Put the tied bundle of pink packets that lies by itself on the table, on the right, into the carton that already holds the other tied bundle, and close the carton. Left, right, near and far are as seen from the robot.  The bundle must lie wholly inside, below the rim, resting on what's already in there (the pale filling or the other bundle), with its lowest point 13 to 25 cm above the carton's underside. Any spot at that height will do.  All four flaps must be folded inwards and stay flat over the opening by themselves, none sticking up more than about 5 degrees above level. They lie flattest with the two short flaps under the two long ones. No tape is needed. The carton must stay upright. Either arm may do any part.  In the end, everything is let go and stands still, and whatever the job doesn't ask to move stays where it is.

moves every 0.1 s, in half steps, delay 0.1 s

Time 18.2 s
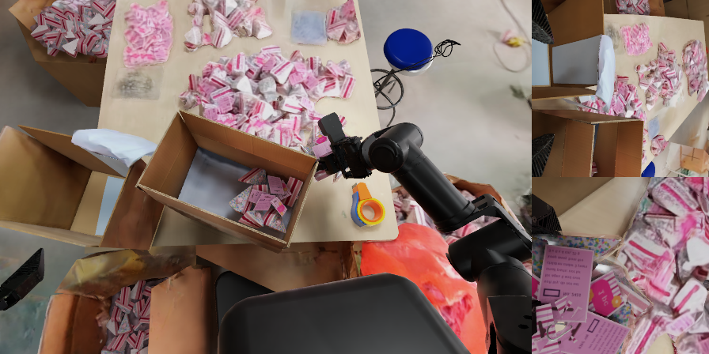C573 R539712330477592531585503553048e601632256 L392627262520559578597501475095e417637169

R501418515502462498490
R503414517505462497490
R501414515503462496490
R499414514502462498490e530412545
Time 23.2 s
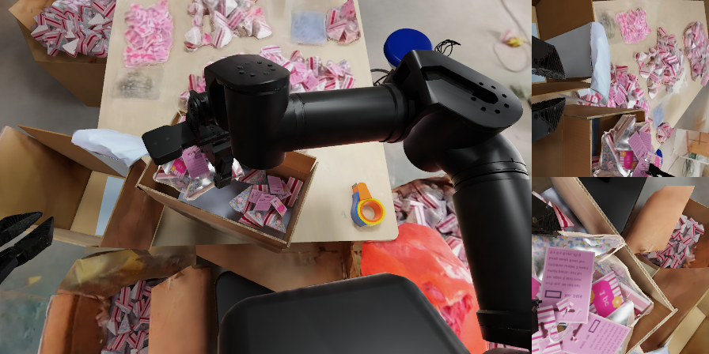C573 R465655298474596486449498586048e558586291 L397630270527562574593503464009e412634170

R500526500 L514508521498510502491
R500528500 L514508523498510502500e476484505
R502530498 L513508525498510502500e476482505
R502528498 L512510523497510504500
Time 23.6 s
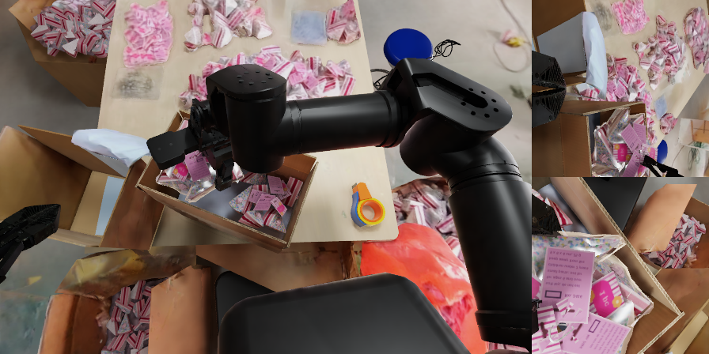C573 R465660298474596486449498586048e558589291 L399631275531563571590504457000e409632171

R502528500 L516512524497512504500
R502528500 L515510526498512502500
R502530500 L513508525498510502500
R500526500 L512508523498508502500
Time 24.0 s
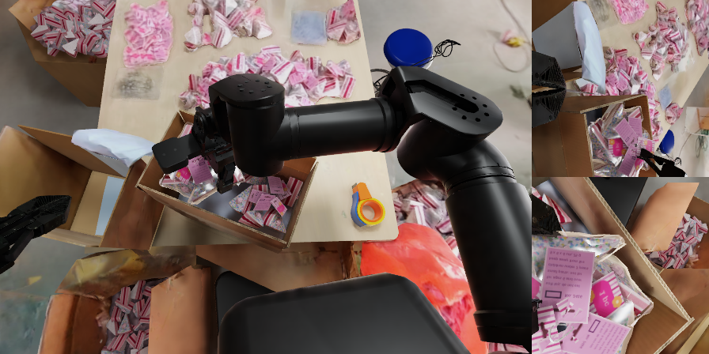C573 R465665298474596486449498586048e558592290 L402633280535565567587505450000e405630174

R502526498 L514508523498510502500
R500528498 L514508523500510502500
R502530498 L513508525499510504500
R502530500 L515508526497510504500
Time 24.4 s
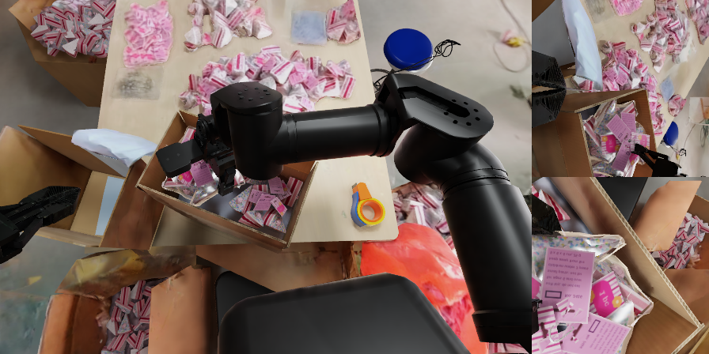C573 R464670298474596486449499586048e558595290 L404635284538567564583506445000e401628177

R502528500 L515508526498510502500
R502528498 L515508526498510502500
R502528498 L513508525498510502500
R502526498 L512508523500510502500
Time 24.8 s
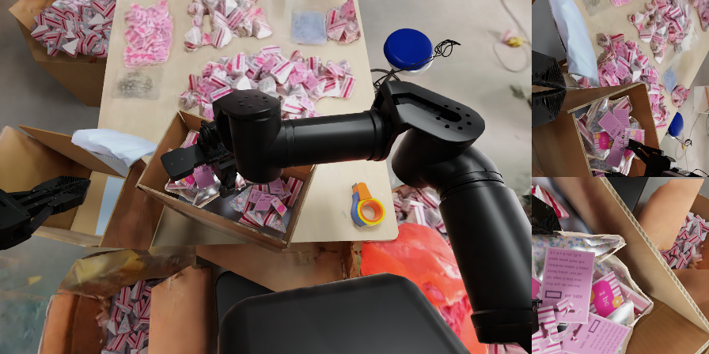C573 R464675298474596486449499586048e558598289 L407637289542568560579506439000e398626181

R502526500 L512508523500510502500
R500528500 L514508523498510502500
R502530498 L513508525497510504500
R502530498 L515508526497510504500
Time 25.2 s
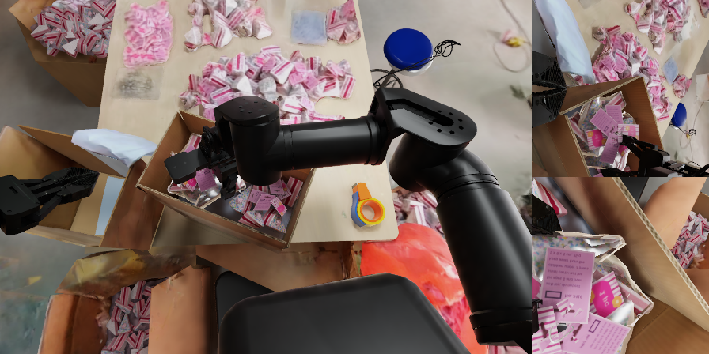C573 R464680298474596486449498586048e558600288 L410639294544570556574506433000e395624186

R502530498 L515508526498510502500
R502528498 L513508525500510502500
R500528498 L513508525499510504500
R500526500 L512508523498510502500
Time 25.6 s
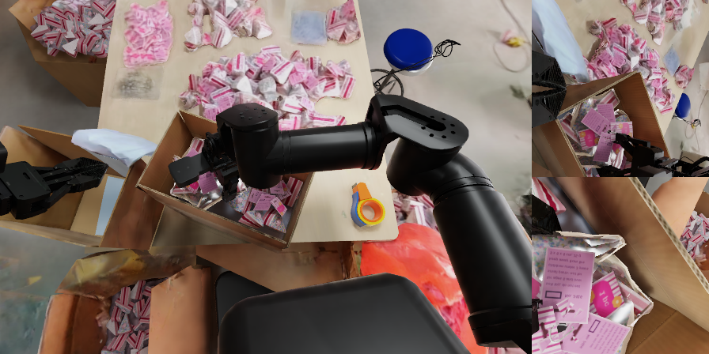C573 R464685298474596486449499586048e557603287 L413640299547571552569507428000e392621191

R502526498 L512506523498510502500
R502528498 L511508525497510504500
R502530498 L513508525499510504500
R502530498 L513508525500510502500
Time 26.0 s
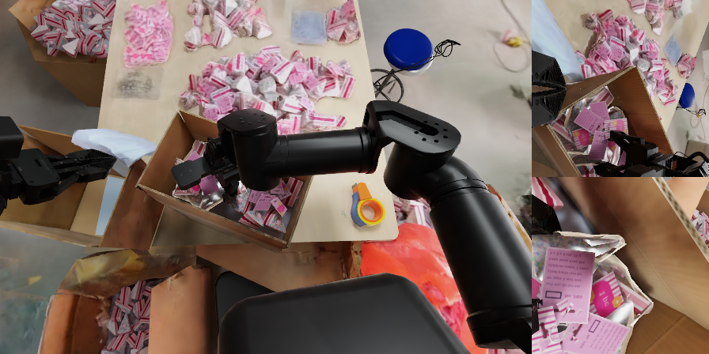C573 R464690298474596486449499586047e557605286 L415642303549573547564507423000e389618196

R502528498 L513508525498510502500
R502528498 L513508525497510504500
R502528498 L513506525499510504500
R502526498 L512506523500508502500
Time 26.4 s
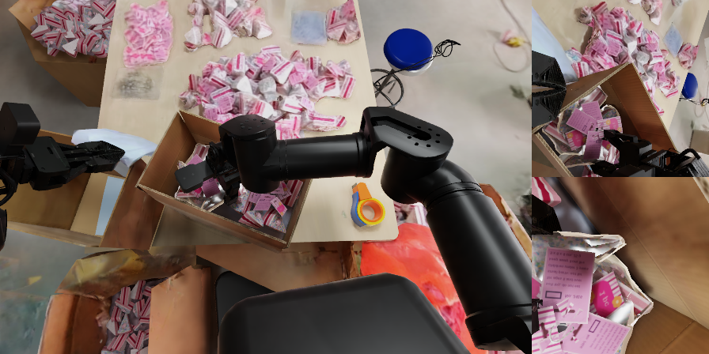C573 R464696297474596486449499586047e556608285 L418644308551575542558507418000e387615201

R502524498 L508506520498508502500
R500522500 L508504520498508502500
R502522500 L509504518500506502500
R502520498 L509504516500506502500
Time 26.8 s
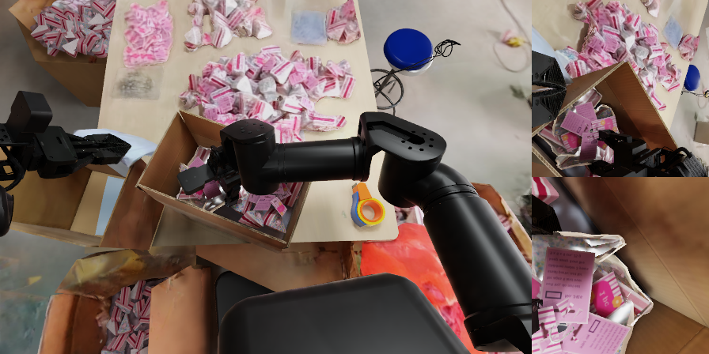C573 R464700297474596486449499586047e555610284 L420645312553576539553506416000e386613206

R502518498 L507504514500506502500
R500514498 L505502513
R502514500 L504502511500504502500
R502512500 L504502511498506502500
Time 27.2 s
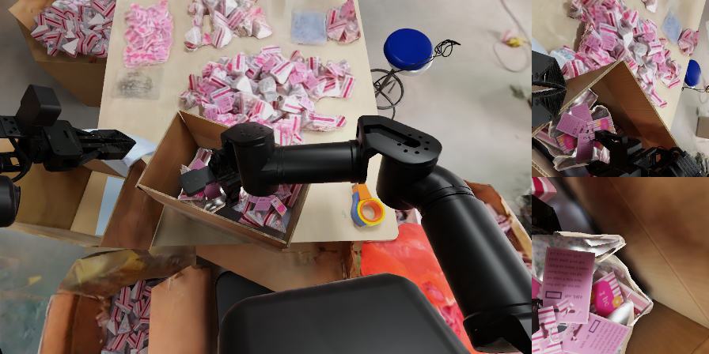C573 R464702297474596486449499586047e555611284 L422646315553576537550507414000e386612210

R502512500 L504502509
R500512500e500514492 L502500511
R502510498e500516492 L502502509500504500500
R501510494 L505502507
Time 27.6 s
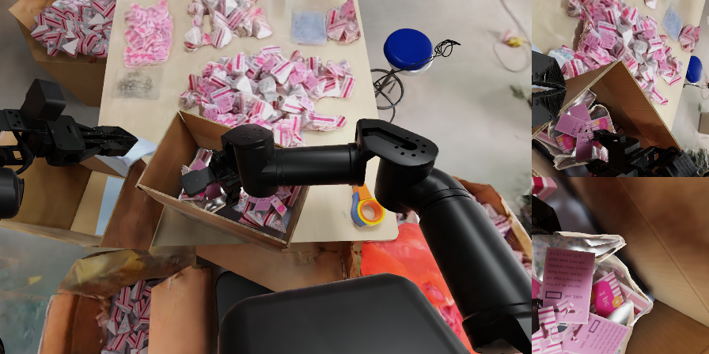C573 R464704297474596487449498586047e555613283 L422647316554577535548506412000e386612212

R502508498 L505502507
R502506500 L503502505500502502500
R502506500 L503502505
R500506500 L503500505
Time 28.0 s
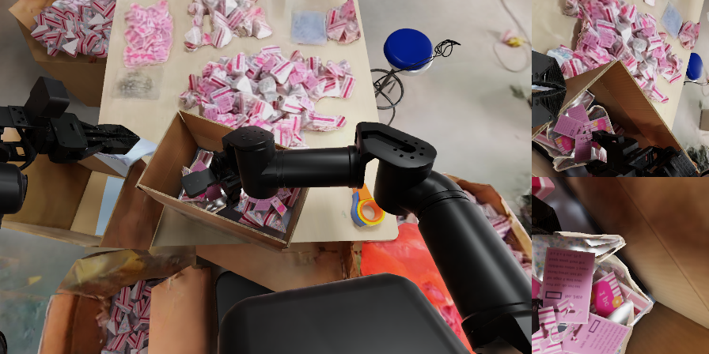C573 R464705297474596486449499586047e555614282 L423647317553577534547506412000e387612214

R502506500 L503502505500502500500
R502508500 L501502504
R502508500 L503502505
R502508498 L503502505500502500500
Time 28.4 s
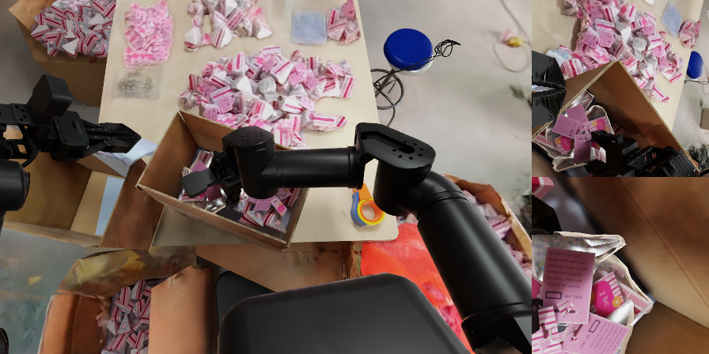C573 R464706297474596486449499586047e554614282 L423647318554577533546506411000e387612215

R502508498 L503502505
R502508498 L503500505500504500500
R502508498 L503500505
R502508498 L501502506
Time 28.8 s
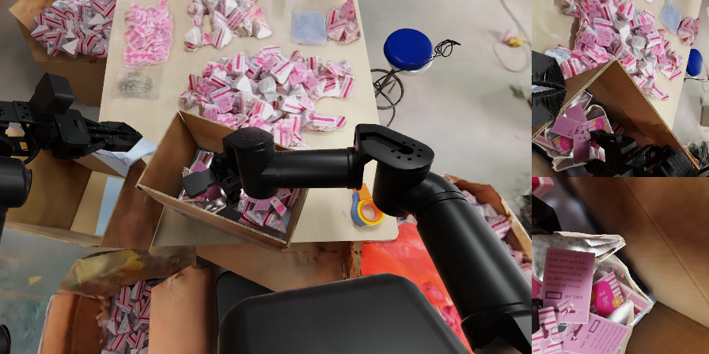C573 R464707297474596486449498586047e554614282 L424648319554578532544506411000e387612216

R502506498 L501502504
R504506499
R504504499
R504504499
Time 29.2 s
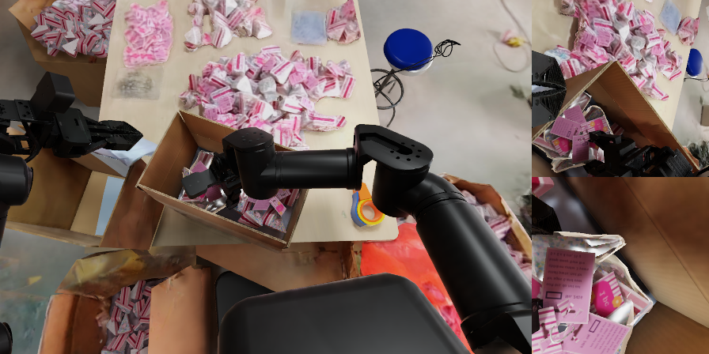C573 R464708297474596486449498586047e554615282 L424648319554577532544506410000e387612217

R504504499
R504504499
R504504499
R502504498
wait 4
R502500498498500500523
R502500498498500500523
R500500500500502500520
R500500502500502500509
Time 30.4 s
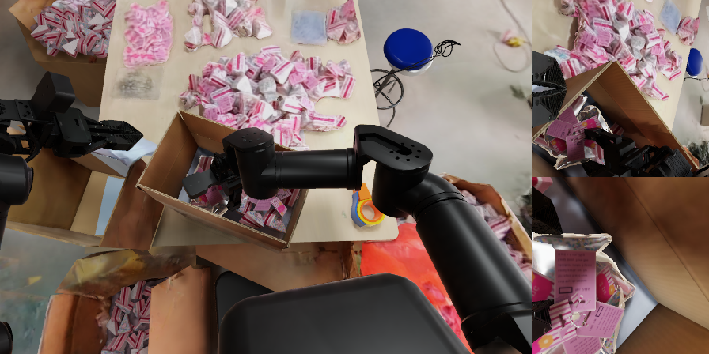C573 R464708297475596486449499586067e554615281 L424648319554577532544506410000e387613217

hold
hold
hold
hold
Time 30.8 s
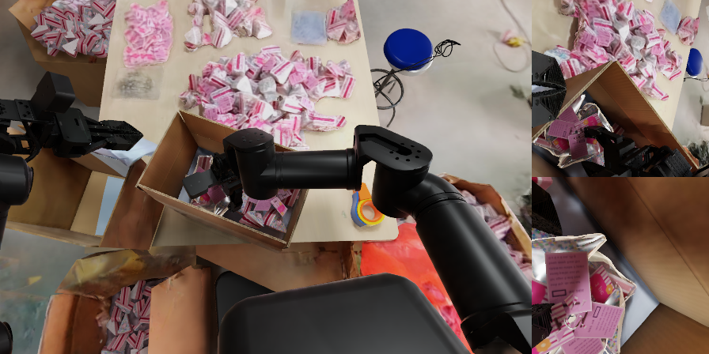C573 R464708297475596486449499586069e555613282 L424648319554577532544506410000e387613217

R509454506
R522412513
R532392523
R541398519
R559412500504500501460
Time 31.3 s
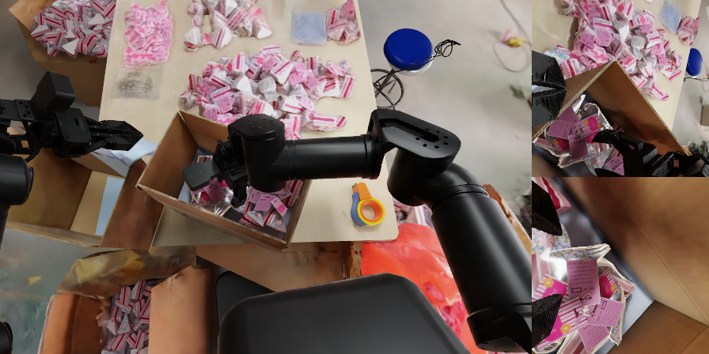C573 R471690298475596485449501586069e564607286 L424648319554577532544506410000e387613217

R577426485502502502460
R586432477499504504460
R588434479499506504460
R586434477499508504469
